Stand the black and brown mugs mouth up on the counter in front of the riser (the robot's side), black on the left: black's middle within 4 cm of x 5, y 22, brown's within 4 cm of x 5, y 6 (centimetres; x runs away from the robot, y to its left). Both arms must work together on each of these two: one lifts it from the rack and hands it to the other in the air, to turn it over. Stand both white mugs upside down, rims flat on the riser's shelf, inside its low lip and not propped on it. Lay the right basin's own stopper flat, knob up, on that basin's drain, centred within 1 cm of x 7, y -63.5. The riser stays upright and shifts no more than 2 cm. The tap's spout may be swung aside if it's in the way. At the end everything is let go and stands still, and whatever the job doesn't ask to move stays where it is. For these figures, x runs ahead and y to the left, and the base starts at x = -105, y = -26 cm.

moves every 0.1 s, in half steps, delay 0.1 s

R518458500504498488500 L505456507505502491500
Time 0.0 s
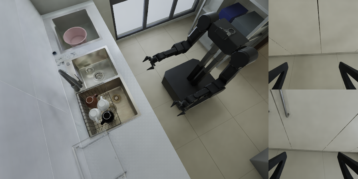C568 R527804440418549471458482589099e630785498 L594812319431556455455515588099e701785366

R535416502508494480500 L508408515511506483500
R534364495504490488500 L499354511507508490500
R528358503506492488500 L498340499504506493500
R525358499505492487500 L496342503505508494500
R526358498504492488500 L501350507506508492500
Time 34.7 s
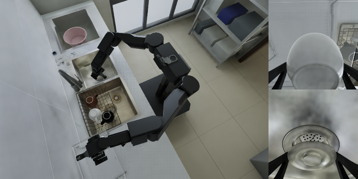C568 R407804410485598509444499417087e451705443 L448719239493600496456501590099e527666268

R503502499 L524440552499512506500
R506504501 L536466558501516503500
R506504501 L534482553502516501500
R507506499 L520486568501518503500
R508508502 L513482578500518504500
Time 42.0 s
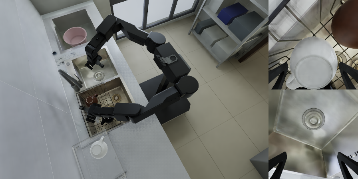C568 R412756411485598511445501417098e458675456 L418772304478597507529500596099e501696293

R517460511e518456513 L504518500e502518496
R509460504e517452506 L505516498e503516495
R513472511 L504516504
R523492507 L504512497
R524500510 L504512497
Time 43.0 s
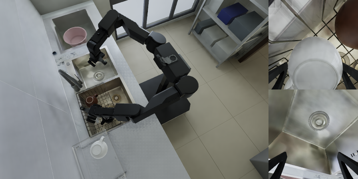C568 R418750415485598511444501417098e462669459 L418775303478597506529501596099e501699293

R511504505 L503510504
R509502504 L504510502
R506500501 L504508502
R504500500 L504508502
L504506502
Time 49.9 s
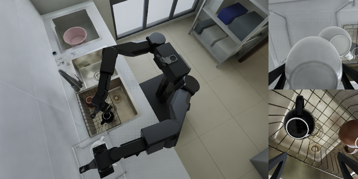C568 R441750308498600502414497551098e462675379 L459704222481598491457500590094e540658262

R521516457497508496500 L507522445498486504490
R513518469497508496500 L503522462497490501490
R511516478499506497500 L502506474497494501490
R512514481500504496500 L501502485
R514516480498504495500 L500506491496496503490
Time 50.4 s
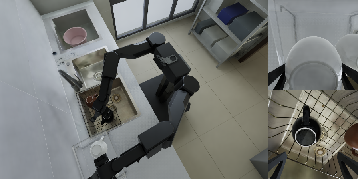C568 R443752302498600501417498556098e465677373 L461711214481598490451500587094e537664261

R513518482 L504512493
R514518485 L508512493
R514514485499502497500 L506510496
R514512485 L507506495500498500490
R516516486 L508504493
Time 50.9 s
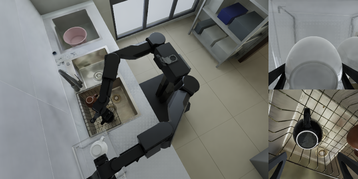C568 R443753301498600501418498558098e465679371 L460715214481598489450500587094e536666261

R515522487 L508506493
R514522489 L508504493
R513518491 L510498494
R512512490 L511494492
R512510490 L511492492
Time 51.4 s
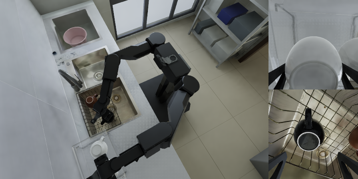C568 R444754301499600500419499558098e466680371 L460717214482598489450500587094e536667260

R512510490 L511490492
R511510492 L510490494
R504506496 L507490495
L502488496
L500490500
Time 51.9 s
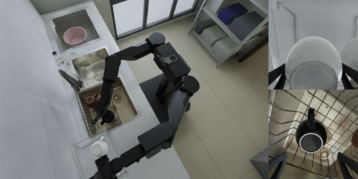C568 R445756299500600501418499558098e466681370 L461717213482598489449500586094e537667260

L500494500
hold
hold
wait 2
R503530499 L501510498
R504554496 L500516500
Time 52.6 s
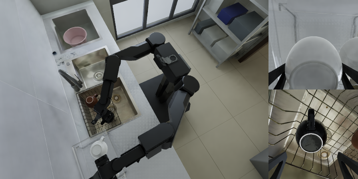C568 R445757299499600499419500558098e466682369 L461716213481597489450500586094e537666260

R507552499 L502518501
R504546502 L503522504
R492536503 L504526502
R488534505 L503528504
R495536506 L504528502
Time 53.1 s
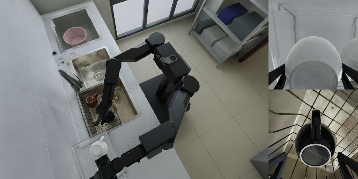C568 R446767298501600499419502558098e466688367 L461718213480597488449500586094e538666259

R497530505 L501526503
R496520504 L502524501
R493516505 L502522501
R496520504 L504520502
R497522505 L504520502
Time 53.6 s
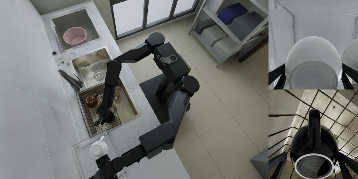C568 R446772298501600499419501558098e467692367 L461720213480597488449500586094e538667259

R500518504 L502520501
R500516504 L502518501
R498516504 L502518501
R498512504e497516501 L502516501
R499512506e496514503 L502516501
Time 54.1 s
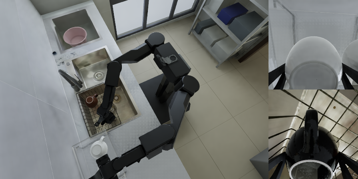C568 R445774298499600499418499557099e467693366 L461721213480597488450500586094e539668258

R502510505 L502516501
R499508506 L503516499
R499508506 L503510499
R499508506 L501506498
R499508506503500499460 L500504500500500500514
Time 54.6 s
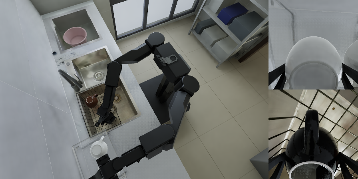C568 R445774298499600499418499557099e467694366 L461723213481598489450500586094e538668258

R502508505501500498460 L500504500500500500508
R500506504500500500460 L500502500500500500507
R504506502
R504506502
R504506502
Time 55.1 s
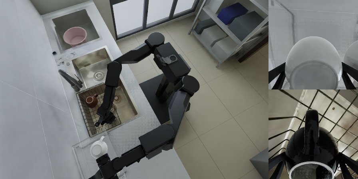C568 R445774298499600499418500557098e467694366 L461723213481597489450500586099e539668258

R504506502
R504506502
R504506502
R504506502
R504506502
R504506502
R504506502
R504506502
R504506502
R504506502
R504506502
R504506502
R504506502
R504506502
R498496499 L500478500
R496484496 L502456501
R490470493 L500438509501502507500
R486454493 L497428516503504513500
R482432491 L505442531508512520500
R479416488 L508458546513516524500
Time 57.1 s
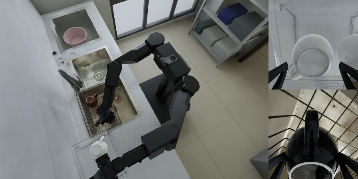C568 R446773299502600503418500557098e467693367 L462712215475596490452496588099e545664257

R478394482492500507490 L514470563518520527500
R480388481488500505490 L511472572519522529500
R485388486486498502490 L511474577518524531460
R481392493482498500490 L514472576516524530460e577530466
R483392494476498499490 L515472574516524530460e571540468
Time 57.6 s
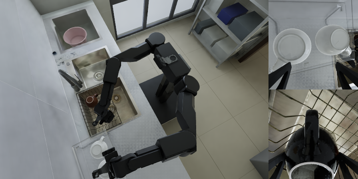C568 R446757298505600497417505556098e465685371 L466705229451587509470473592066e563665249

R486390493471498499490 L510478574518524531475
R490388493468496498490 L516490572518524527492
R495388493466494497490 L516486572517524529500
R495386493464494496490 L516478572518522531500e546550483
R496386494464494496490e476482566 L519482570517522529500e540556482
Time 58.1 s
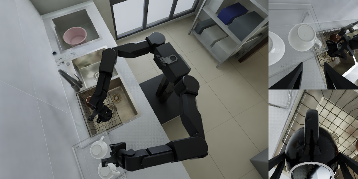C568 R445740297513596474417524550098e459679384 L469698244432567530496456590041e578673244

R496386494464494496490e478492563 L518488571517524529500
R498390495464494496490 L518484571519522529500
R499402497467494495490 L517492569517522529500
R501402498466494492490 L520502568516522526500e522552491
R499398497463496493490e484514546 L520510568518520527500e518558491
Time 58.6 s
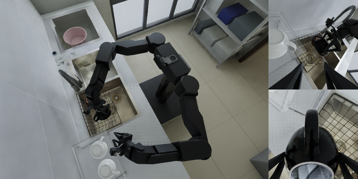C568 R446721297522584451418543537098e454680396 L473695260425543550525448581041e586683242

R497396501465496494490e485522544 L519512570519522529500
R507406504463496493490 L523512567517522529500
R513414506464496496490 L519510565518520527500
R527424518465494494490 L521514566516522526500
R536432522465494494490e487550549 L521512566517522529500e492548498
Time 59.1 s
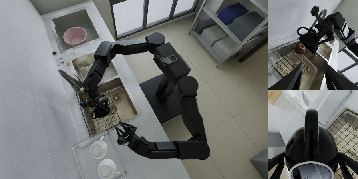C568 R449707297530566431422558521098e450688406 L477697276428513568554448566041e588694241

R550448529465492494490e489570550 L517514564516520526500e486552497
R559460529463492493490 L517516569518522527500
R540464522478494500490 L506508552510516516500
R532458520480494504490 L503508548509514513500
R531450518477496502490e502538519 L507502546510514521500
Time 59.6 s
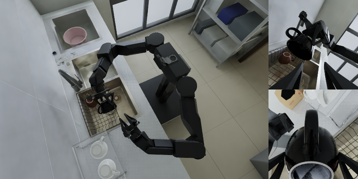C568 R458705302537549421425566506098e449703416 L482698286436491576571455555041e586702240

R535460524478496500490e503552521 L507512550512518517500
R521476512485498499490 L500510536507512508500
R516472512487498503490 L498502526505508507500
R509456513484500505490 L504500524506508510500
R513460515485500504490 L501504530507510508500
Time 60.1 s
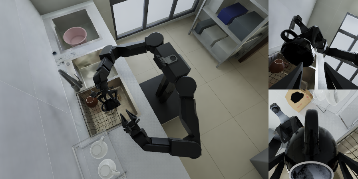C568 R464703306541539417428569497098e450712419 L484699293443480580579460546041e583706241

R510470512487500503490e503522504 L499506529507508508500
R511472510489498504490e504522500 L501502525505508509500
R510466507487500503490 L503504526505508507500
R515466505487498503490 L499502524505508507500
R513462506487498505490 L500502522506508505500
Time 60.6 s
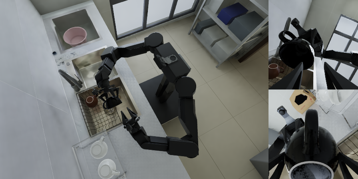C568 R467704308542534416429571494098e450717421 L485700297448475582583464541041e581709241

R505466504490500506490 L497500514503504504500
R501470503493500505490 L497502510
R499468502493500505490 L497500510
R499468502495500506490 L498500508
R500468500495500506490 L500500509
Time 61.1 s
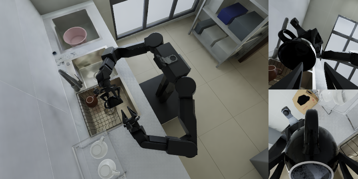C568 R468704308543533416430571492098e451718421 L485700298449473582584464541041e580710241

R500468500493502505490e498496495 L498500508
R499470502494502504490e500496496 L497500510
R499478502 L499500506
R501492498
hold
hold
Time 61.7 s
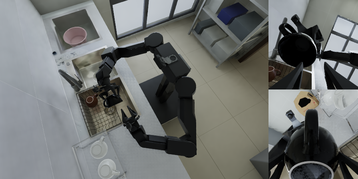C568 R467700309541531414428569491098e451718421 L485700299450473582585464540041e579711241

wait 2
L491494522
L484490541
L488486552
L495486533
L494484522
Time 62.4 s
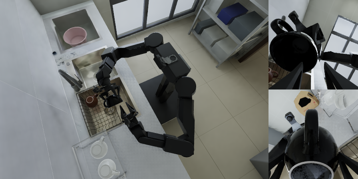C568 R468700309541531415428569490098e450718421 L482700306451473583585463538041e576712242

L490484520
L492484525
L496484522
L495486515
L497486512
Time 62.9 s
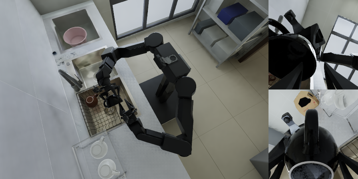C568 R468700309541531415428569491098e450718421 L480698310450473582584463539041e573712242

L496488513
L495488515
L496488513
L500488509
L501492503
